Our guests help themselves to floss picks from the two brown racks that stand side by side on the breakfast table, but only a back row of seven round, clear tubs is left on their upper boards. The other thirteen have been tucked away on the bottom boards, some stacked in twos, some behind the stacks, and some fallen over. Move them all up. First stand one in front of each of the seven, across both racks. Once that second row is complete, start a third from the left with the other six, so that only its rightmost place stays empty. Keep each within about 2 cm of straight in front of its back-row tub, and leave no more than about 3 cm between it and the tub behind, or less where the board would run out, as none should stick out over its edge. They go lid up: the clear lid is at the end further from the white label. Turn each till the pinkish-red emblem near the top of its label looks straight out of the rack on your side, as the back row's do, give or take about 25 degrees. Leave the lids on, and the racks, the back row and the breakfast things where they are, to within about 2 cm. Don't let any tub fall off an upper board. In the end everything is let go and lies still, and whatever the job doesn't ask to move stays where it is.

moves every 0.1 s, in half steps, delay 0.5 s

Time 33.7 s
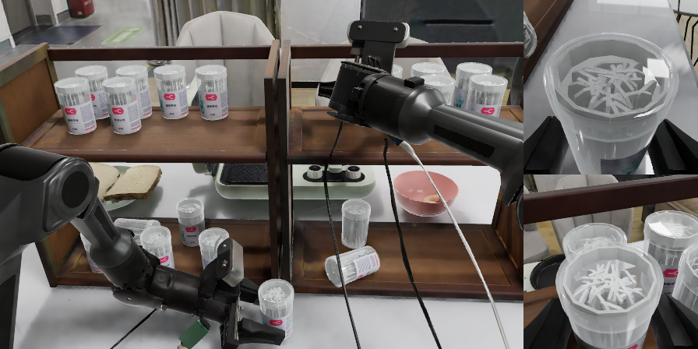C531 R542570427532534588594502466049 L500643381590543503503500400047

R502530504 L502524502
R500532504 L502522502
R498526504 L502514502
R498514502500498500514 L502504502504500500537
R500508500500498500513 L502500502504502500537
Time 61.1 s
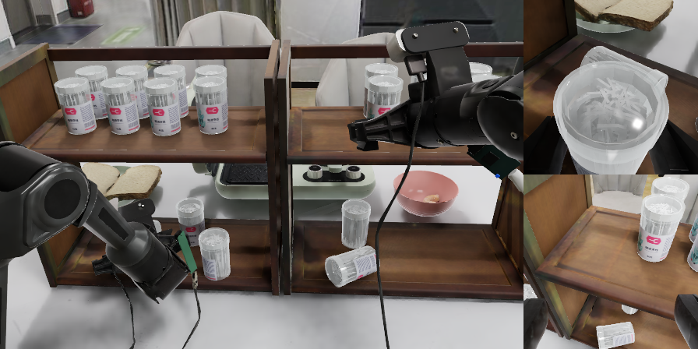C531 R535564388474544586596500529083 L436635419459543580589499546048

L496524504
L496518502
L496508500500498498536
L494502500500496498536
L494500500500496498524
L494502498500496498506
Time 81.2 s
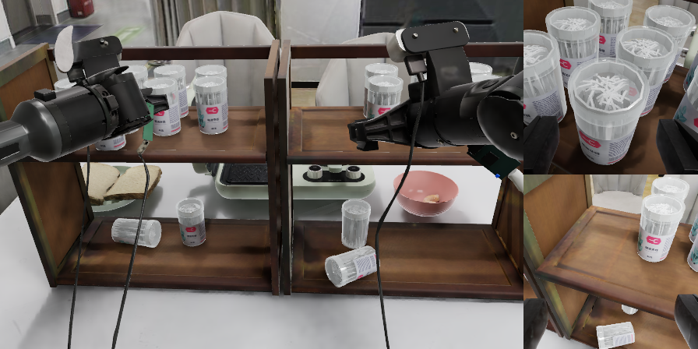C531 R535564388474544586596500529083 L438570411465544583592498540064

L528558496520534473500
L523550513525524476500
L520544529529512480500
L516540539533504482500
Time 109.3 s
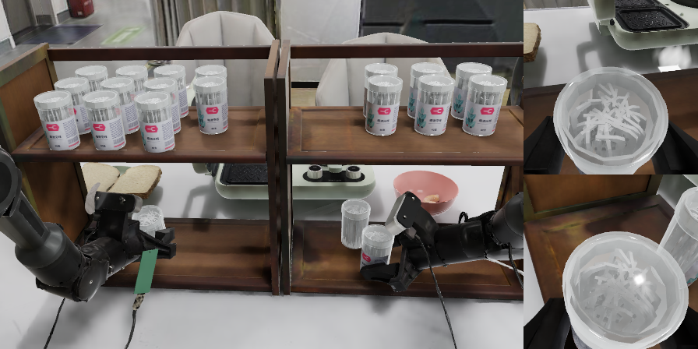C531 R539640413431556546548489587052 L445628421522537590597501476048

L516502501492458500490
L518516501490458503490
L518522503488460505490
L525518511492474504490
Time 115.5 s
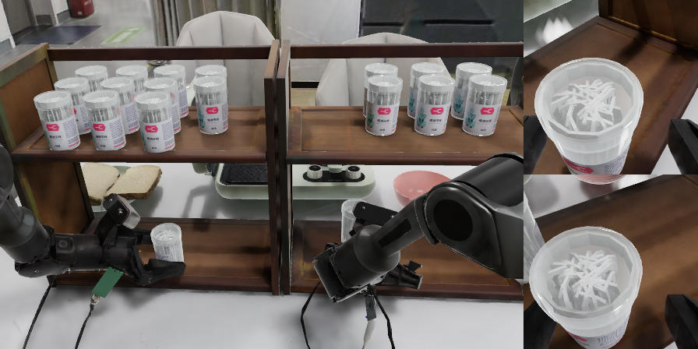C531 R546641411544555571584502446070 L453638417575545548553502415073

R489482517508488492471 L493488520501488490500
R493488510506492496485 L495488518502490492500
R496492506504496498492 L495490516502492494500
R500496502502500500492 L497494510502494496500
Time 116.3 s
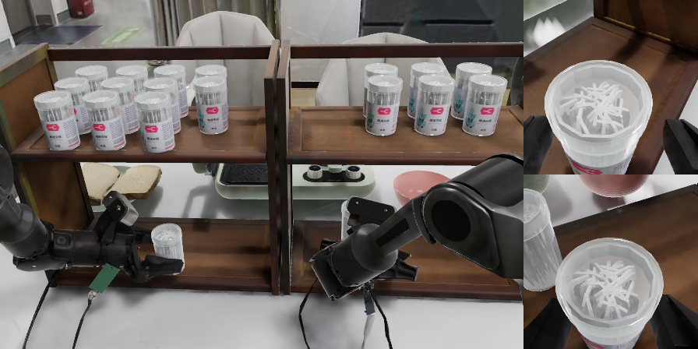C531 R545638414543550575587500450049 L452637418577544546551500414069

L502502498500502502492
L502500498500502502492
L502500498500500500492
hold
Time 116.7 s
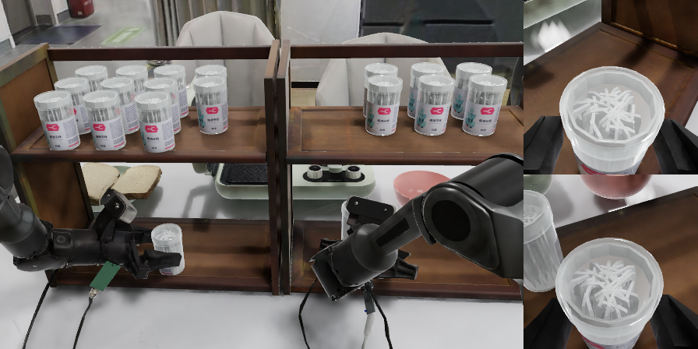C531 R545638414543550575587500451049 L452637419577543548553500415052

hold
L498488500502494502490
L494476500504488502490
L489468483506468508490
L484464465511452511490
L488474437508446530490
L493484420505446544490
L501486422497460554490
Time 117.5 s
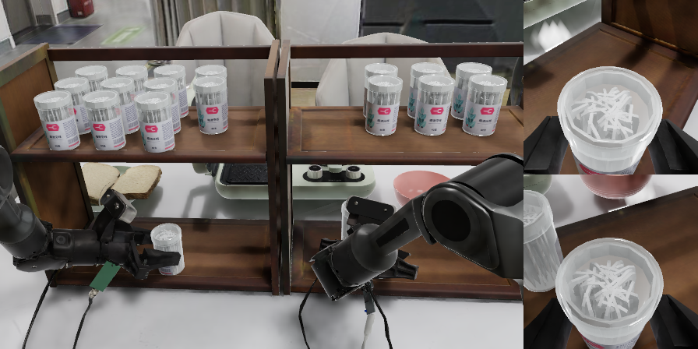C531 R545638414543550575587500451049 L452636419576543549554500416049

L504486432491474557490
L507476447487484553490
L511470455483492551490
L512460463477496547490
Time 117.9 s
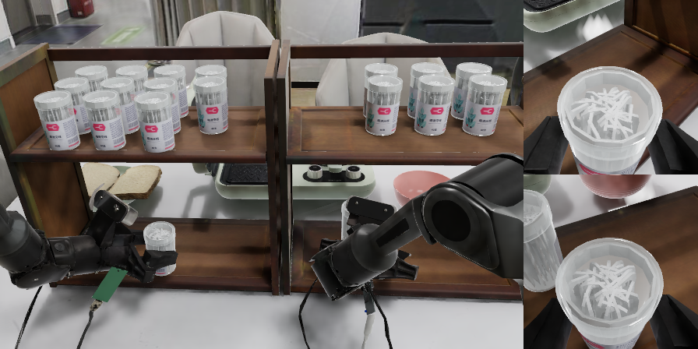C531 R545638414543550575587500450049 L450630411557547567572510431049

L512450469475498546490
L514446469469502544490
L512444471465502544490
L514420471473502544490
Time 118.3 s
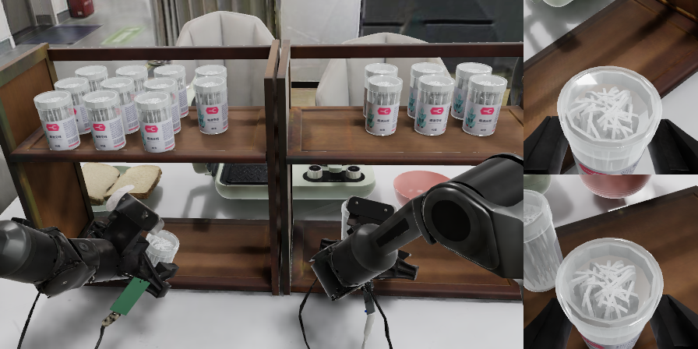C531 R545638414543550575587500450049 L452626399530562572575532442049

L514400469480502541490
L517376481502488526490
L518360493519476511490
L519350519533458490490
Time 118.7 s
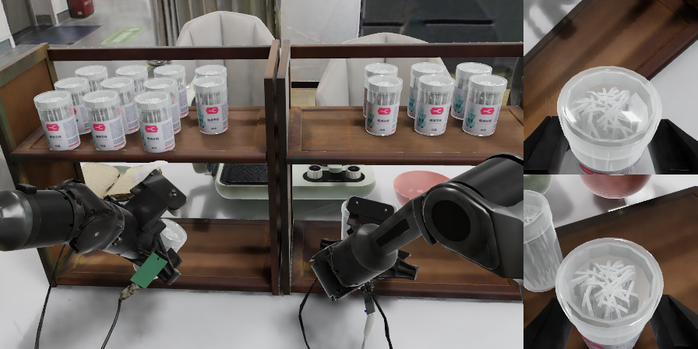C531 R545638414543550575587500450049 L456616394515576563568539438049

L518342537542446473490
L521354553546442459490
L524368563547444451490
L523406581545446449490
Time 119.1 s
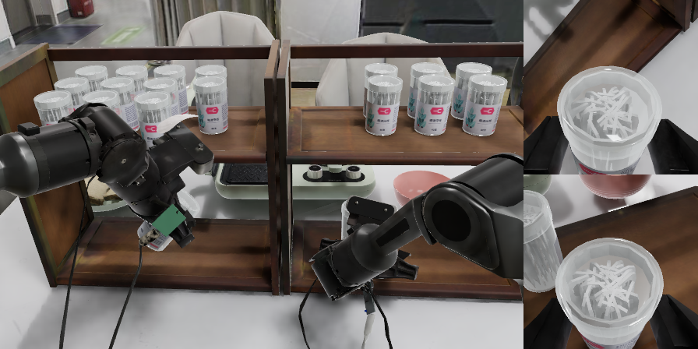C531 R545638414543550575587500450049 L463597389507581558564541435049

L524434597545450447490
L517474609539456454490
L507502614534462462490
L484516599525470480490
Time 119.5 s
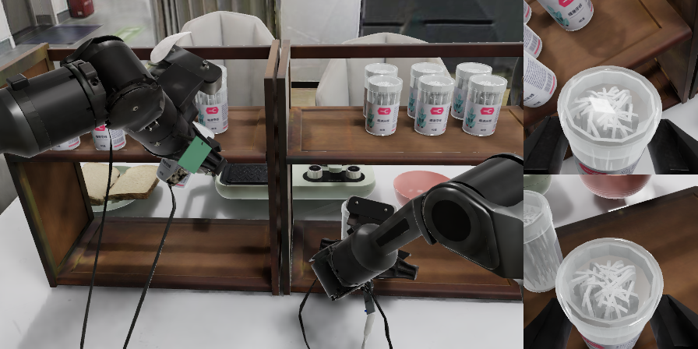C531 R545638414543550575587500450049 L471572392508567573586532461049

L469522580518476499490
L469506550515484511490
L472488532515488515490
L475478520515492515490
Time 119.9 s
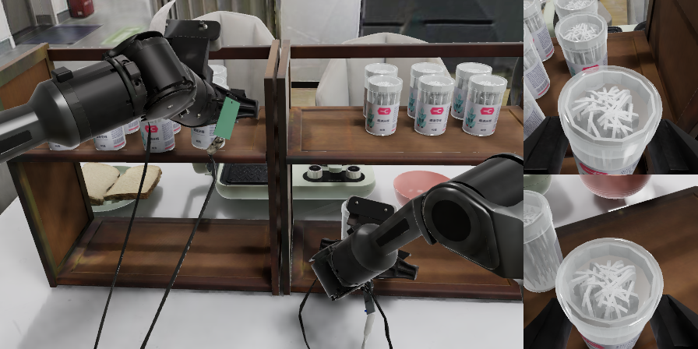C531 R545638414543550575587500450049 L477566405508552585599503488049

L475476518515492515490
L475478518513492517490
L473478516513492517490
L475480514511494515490
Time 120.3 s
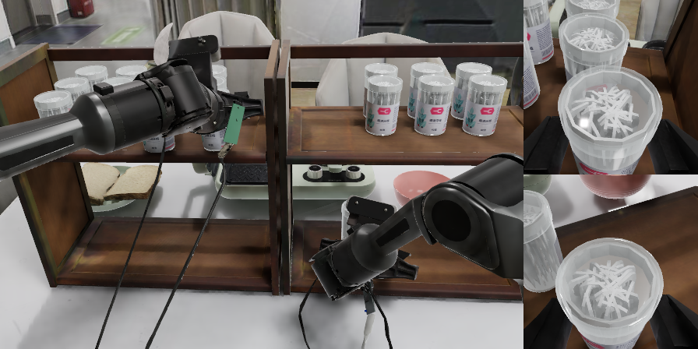C531 R545638414543550575587500450049 L477573414505549587600493499049

L479480511511494513490
L484484507509496510490
L490488505506498506490
L496492502
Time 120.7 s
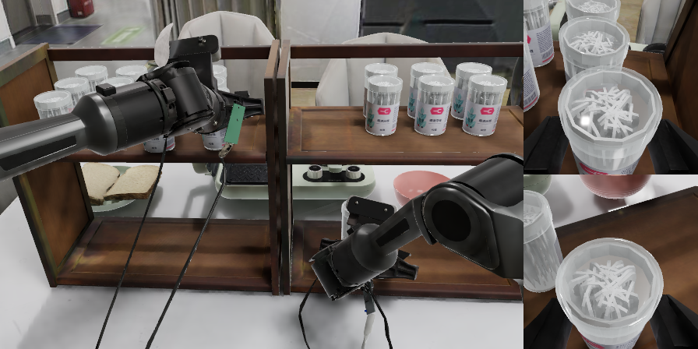C531 R545638414543550575587500450049 L477572415504547588600493499049

L498496500
hold
hold
hold
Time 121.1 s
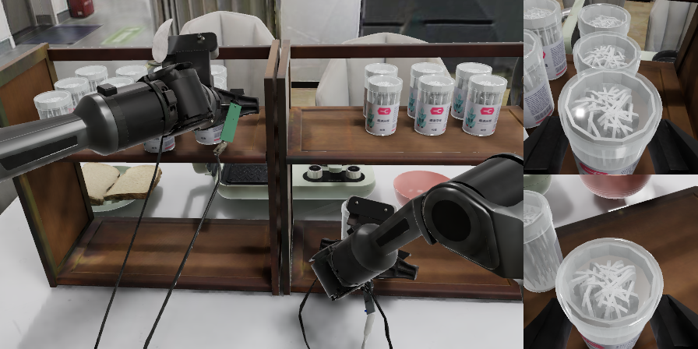C531 R545638414543550575587500450049 L474570417500544590600499501049

R496486496500492500490 L498510496
R488470493502484500490 L496522494498498500490
R478450463502460498490 L498522494
R470440434502438494490 L500516494
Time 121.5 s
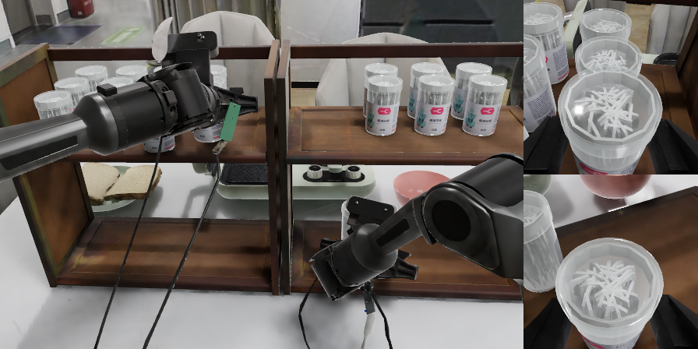C531 R545638414543550575587500450049 L474570417499543590600500501049

R464428406504420496490 L502508496500502500514
R461422390504412498490 L502506496500502500511
R465414386504412502490 L504502496500502500506
R471414388502416504490 L504504496
R483412409500430502490 L498496474498500502500
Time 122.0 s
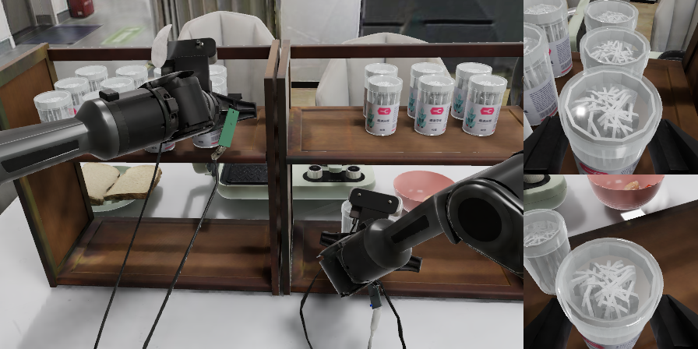C531 R543632413537549579590503456049 L473572417498544590600500503049

R485412425498442502490 L493488450496498502500
R491406450494454498490 L496482432494504504500
R492392468492462496490 L499482424492510504500
R502384500489474491490 L477488419488526505511
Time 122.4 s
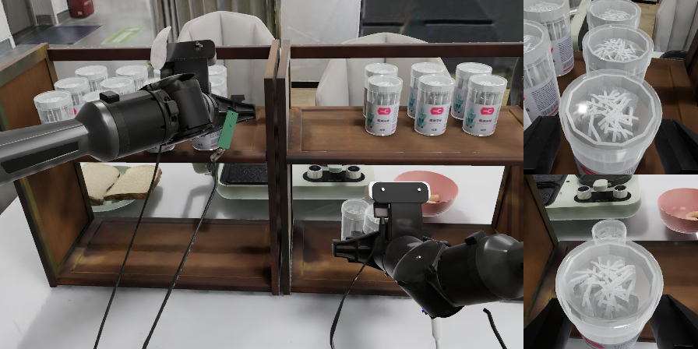C531 R537612394490543590599508507049 L473573417497543590600500503059

R510380525491482488490 L455494417486538503511
R510402574491492488490 L419496425490540503518
R511432614489498489490 L398494436498536500513
R506486638482502495490 L383498447506522500507
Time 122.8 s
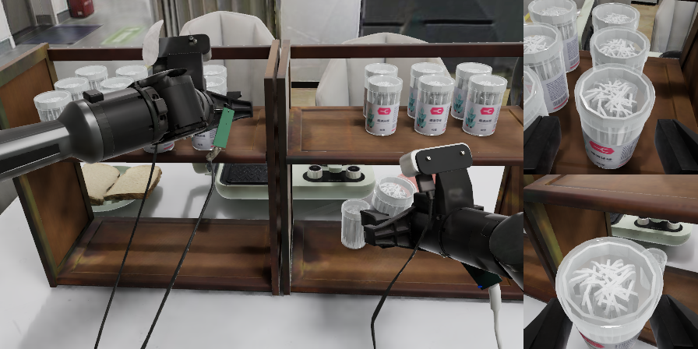C531 R536591383461537584592508539049 L472569410498543590600499503059

R505522642478504503490 L379502453512510499500
R499538616479504509490 L388504465514496499500
R495538590483504513490 L398504474516488497500
R493524555487502513490 L423502489513484491500
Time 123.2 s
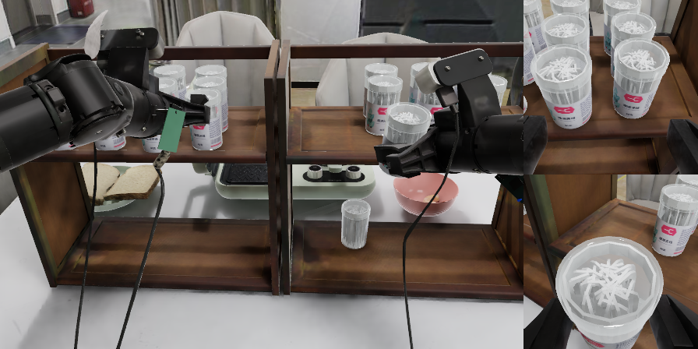C531 R538568387457540581588496548049 L460564396512547587599500487078

R492512531491502513490 L442500501513482487500
R491504517495502514490 L477494515511490485500
R491502513495500514490 L497492524509496485500
R491504513495500514490 L510490527509502485500
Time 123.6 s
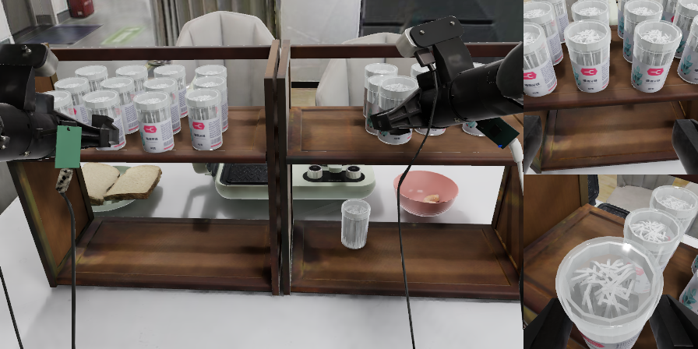C531 R540569405462548579588494547049 L437564386511545589599504486082

R489504511495500514490 L514490529507502484500
R488504509497500512490 L514492529507502486500
R492500504498500508490 L514492529507502486500
R496498502 L511488523509502487500
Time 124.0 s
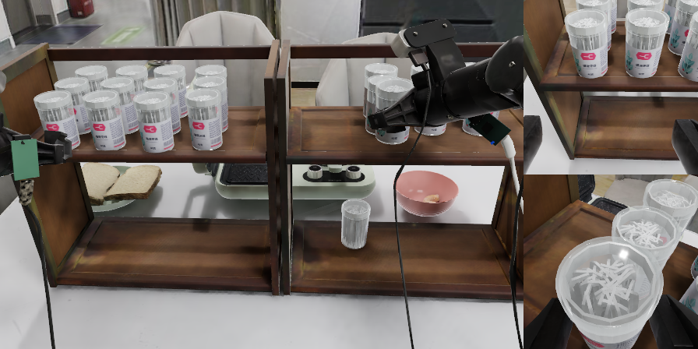C531 R541571411463551578589495546049 L423566381499542591600506498082

L511494519505502490500
L509500513502502492500
L504502506
L504500502
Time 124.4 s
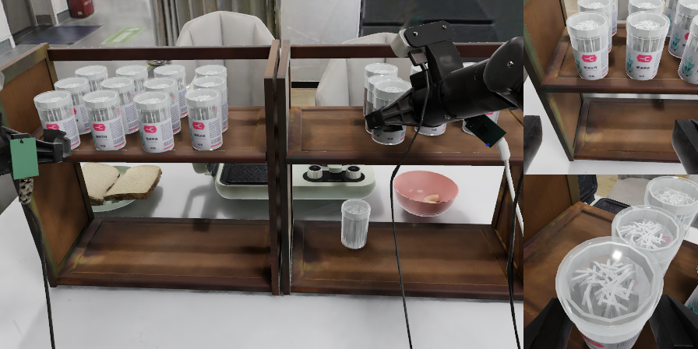C531 R540572412460551577589500546049 L422565381499541591600505498082

hold
hold
hold
R500510500
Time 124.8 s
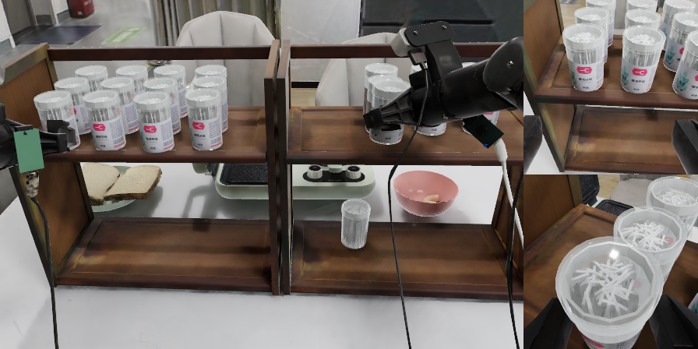C531 R539572412460550576589502546049 L424564384502538592600500498082

R502520498
R502524498
R500524496
R500514496498500500524
R500508494498500500524
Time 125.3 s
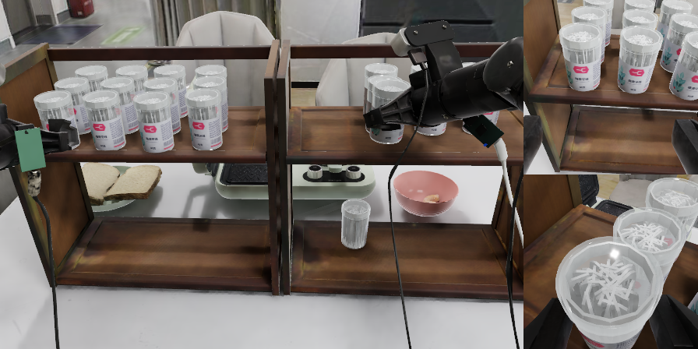C531 R540572412460550577589501546049 L424564384503538592600499497082

R500508494498500500515
R498508494
R498508492
R498508494
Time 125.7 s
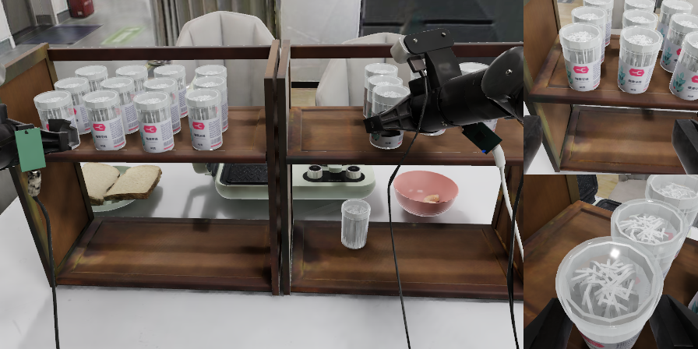C531 R540574413460549577589501546053 L424564384503538592600499497082

R498504494
R505494476496498500500
R513484455494496500500
R534472440500506500512
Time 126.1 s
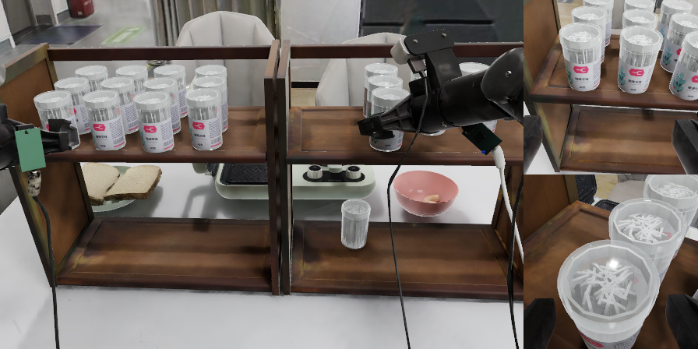C531 R540575413460549577589501545072 L424564384503538592600499497082

R550464437504518500512
R552486429518534507506
R549512421529546510500
R530558434531538516500
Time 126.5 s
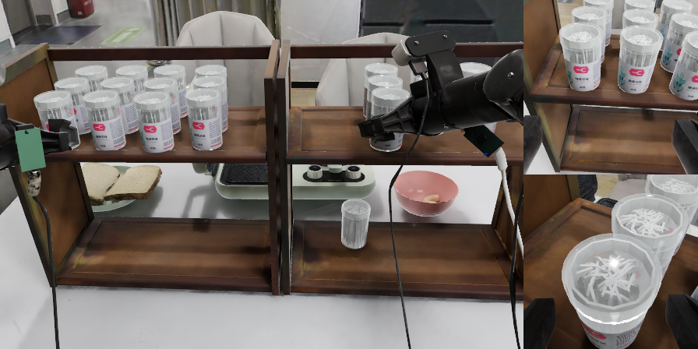C531 R540574411460550577589501546072 L424564384503538592600499497082

R509586451529526518500
R497598482521514513500
R490592503516508507500
R489578525516502499500
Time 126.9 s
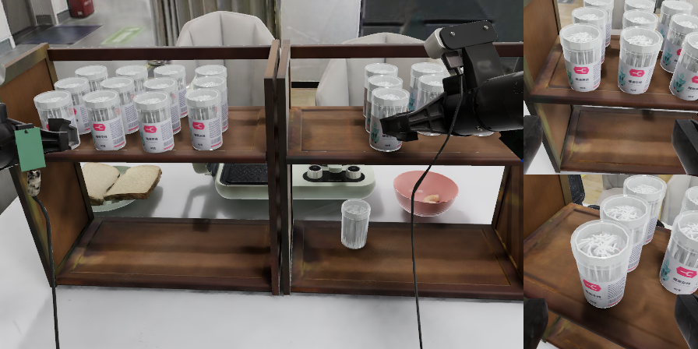C531 R547568400466546582592500538083 L424564384503538592600499498082

R490572537516496495500
R485568545514486497500
R477564545516478497500
R471574550514466501500
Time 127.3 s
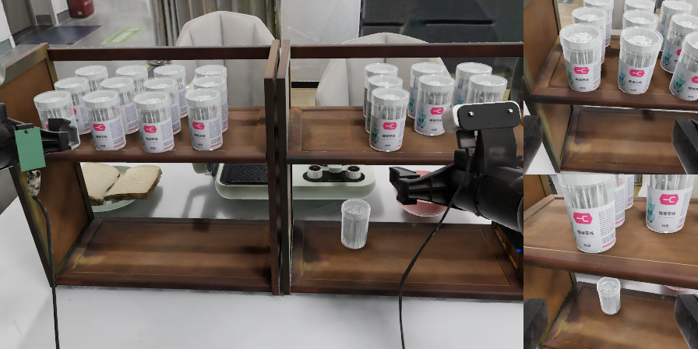C531 R549583388478530593598507521083 L424564384503538592600499498082

R469584552512458503500
R473610556498448506500
R479630557487440509500
R496620572478440495500
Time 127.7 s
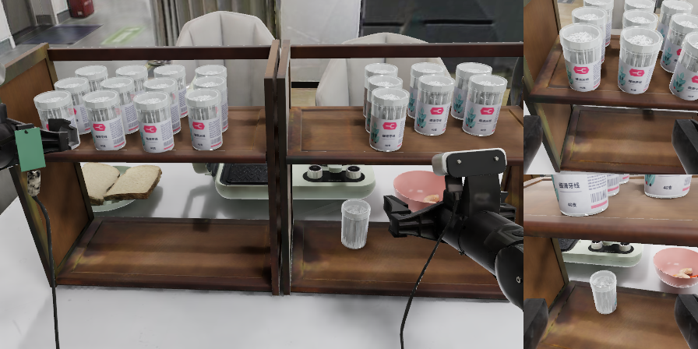C531 R550596392478524595598506521083 L424564384503538592600499497082

R505600582473442482500
R503560590482448471500
R497536590488454469500
R488518575497466478500
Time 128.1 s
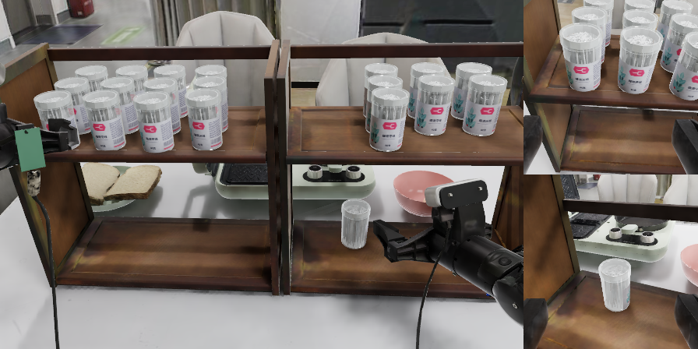C531 R548613402460523589592507539083 L424564384503538592600499497082

R486508563501476488500
R488504537502486496500
R491498517502494500500
R492492504
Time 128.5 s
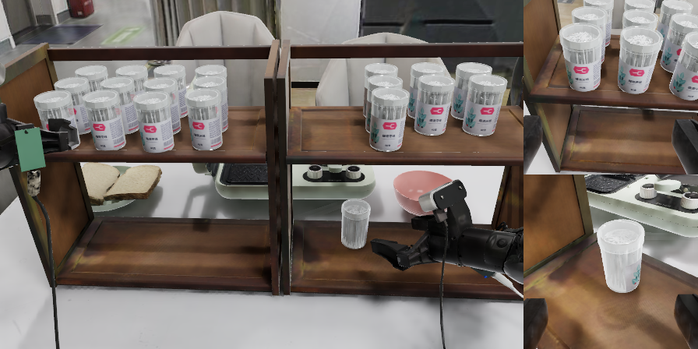C531 R548628416438537569576506564083 L424564384503538592600499497082

R496490502
R496490504
R496490504
R498490504
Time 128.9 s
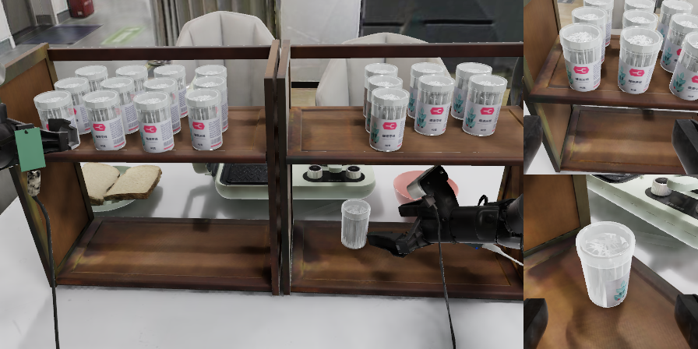C531 R547631426433543560567501574083 L424564384503538592600499497082

R498492502
R500492502
R500494502
R500494502
R500496500
R500496500
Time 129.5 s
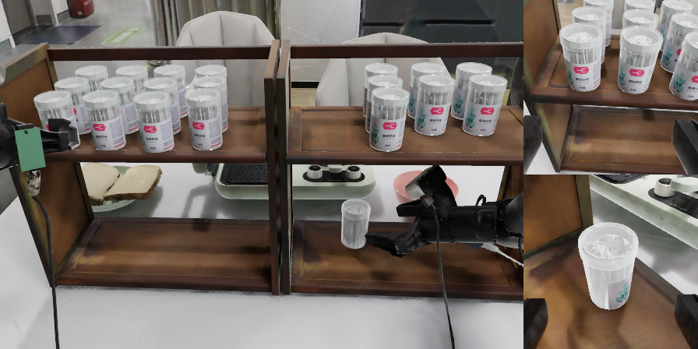C531 R546631426432543560567501575083 L424564384503538592600499497082

hold
hold
hold
hold
R487510517
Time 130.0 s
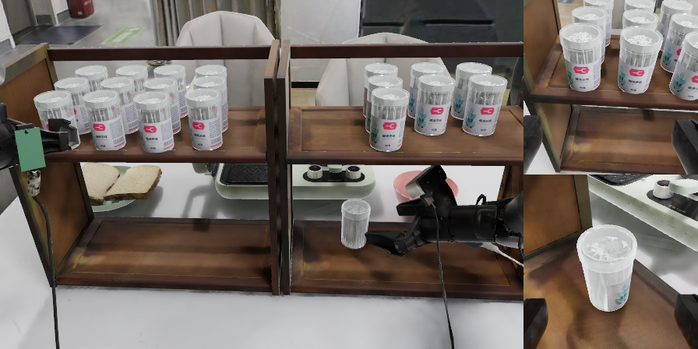C531 R546631426432542560567501574083 L424564384503538592600499497082

R472518534500502500500
R457530545
R451542549
R454540543
R460534536498500498500
R477522525500500498484
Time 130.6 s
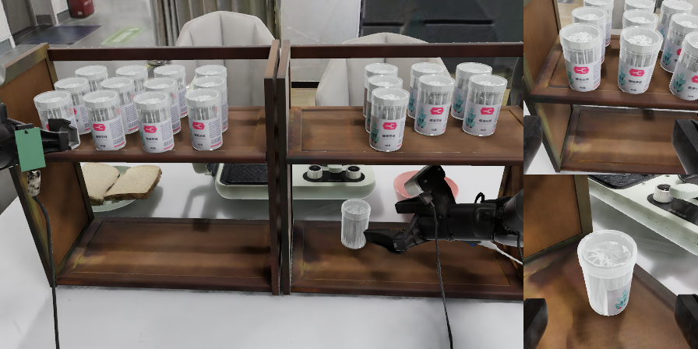C531 R545630428432541560566501575083 L424564384503538592600499497082

R491514517500500498484
R503510510500502498492
R504506506
R504504504
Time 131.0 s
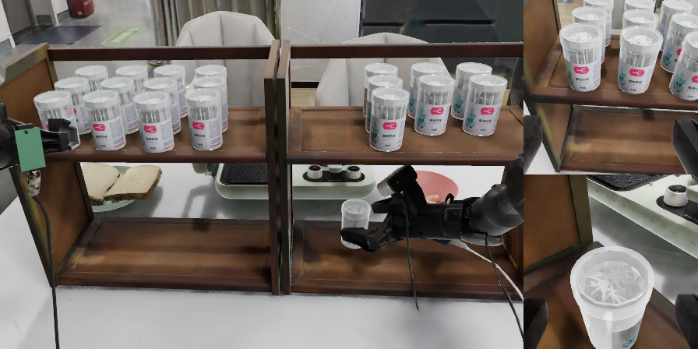C531 R535635434431541560566502575083 L424564384503538592600499497082

R504504504
R504504504
R504504504
R502502502500500498473
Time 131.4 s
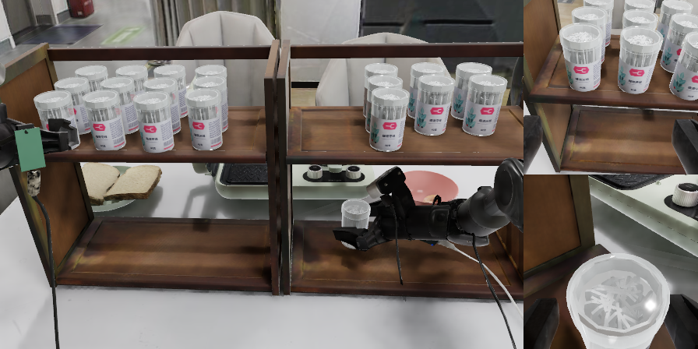C531 R533637436431541559566502575068 L424564384503538592600499497082

R500502500500500498473
R500500500500500498486
R500502500500500498492
R502502500500500498492
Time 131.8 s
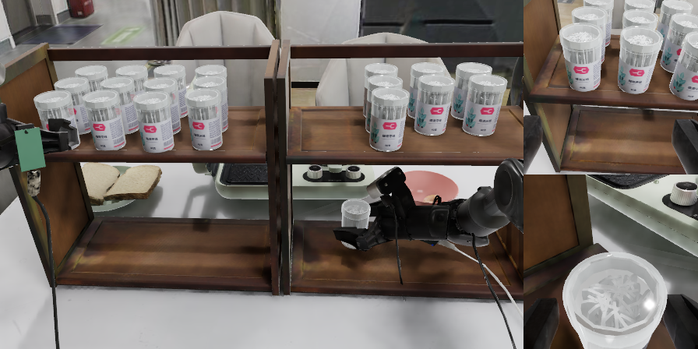C531 R533637437431541560566502575068 L424564384503538592600499497082

R502500500500500498492
hold
hold
R504488504502506500490
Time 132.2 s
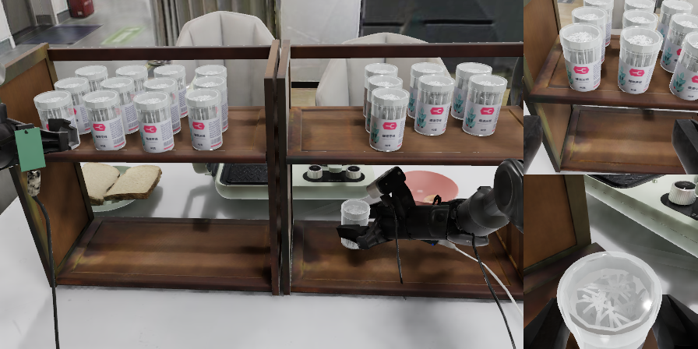C531 R533637437432541560566501575050 L424564384503538592600499497082

R508476508504512500490
R516464505508528502490
R520454501510540505490
R518450493512550507490
R515452489511554509490
R513458485511552509490
R513464483509548510490
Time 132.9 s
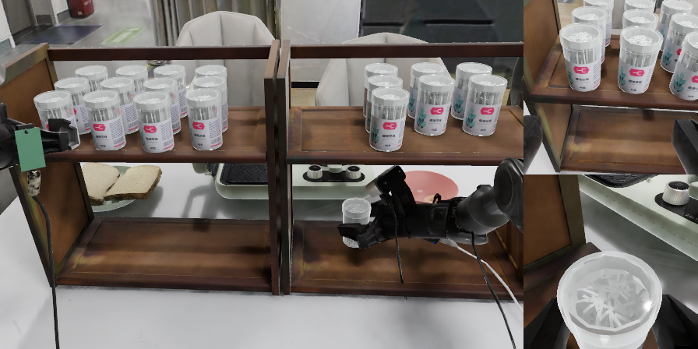C531 R535636438435542563569499572050 L424564384503538592600499497082

R513472483509544510490
R513474485509542510490
R513478485510542507490
R513480485510544503490
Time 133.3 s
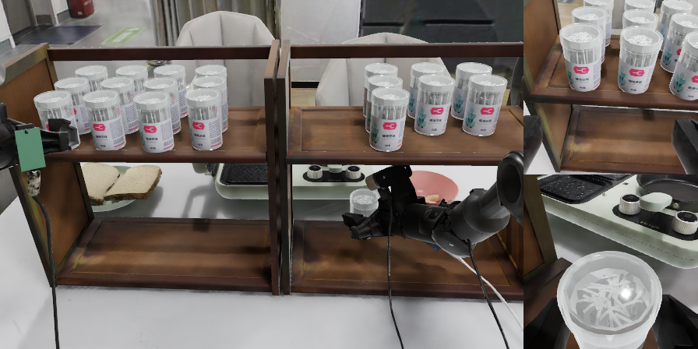C531 R538631437455539580587498550050 L424564384503538592600499497082

R515482485510546501490
R519480485510546499490
R523482485508548498490
R525486482506552494490
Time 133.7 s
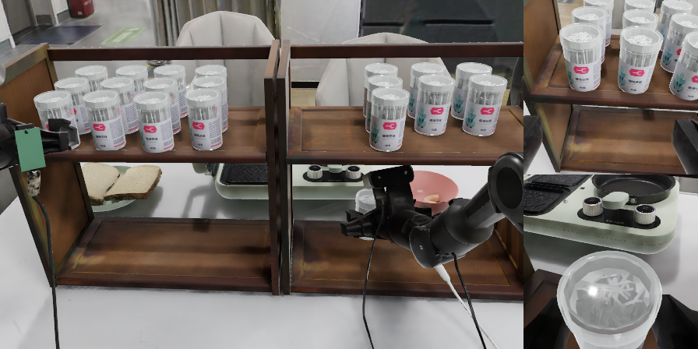C531 R541629433477538590597502524050 L424564384503538592600499497082

R523492483504556492490
R521500483501558490490
R517516483497556488490
R509526485493554488490
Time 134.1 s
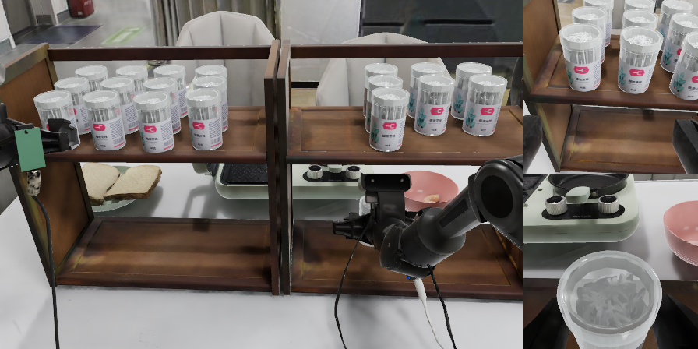C531 R543630429501539592600505497050 L424564384503538592600499497082

R498522496495538488490
R486514507499522490490
R489500513503506488490
R495490514505498488490
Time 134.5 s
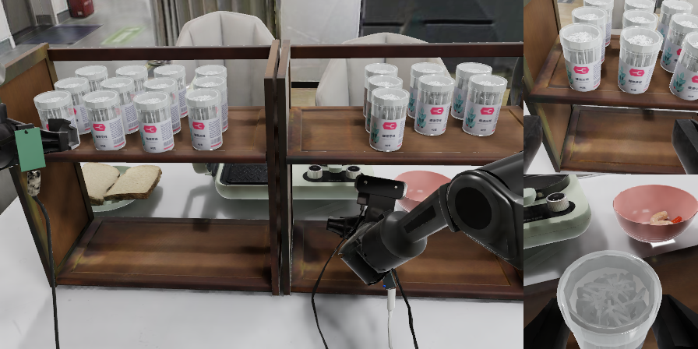C531 R546631425530542586593506464050 L424564384503538592600499497082

R499484514505494486490
R499482516507492486490
R499482516507490484490
R499484516507490484490
